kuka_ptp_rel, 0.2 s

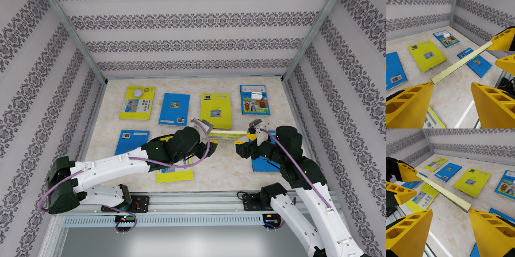R joints 15 33 41 -41 -23 -3, 199 -185 222, 63 58 -51, 58 -79 -17, 63. L joints -63 76 57 -12 -14 -18, 210 -48 215, 56 -64 -53, -68 -72 14, 63. Camera -102 2 848, 49 1 -87, -1 -100 -1

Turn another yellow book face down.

R: PTP_REL {A1 16.49, A2 -8.22, A3 -3.18, A4 -4.92, A5 15.29, A6 16.55}
R: GRIP(63.0)
L: PTP_REL {A1 -6.72, A2 -1.54, A3 -3.70, A4 -0.38, A5 -2.72, A6 -9.32}
L: GRIP(63.0)
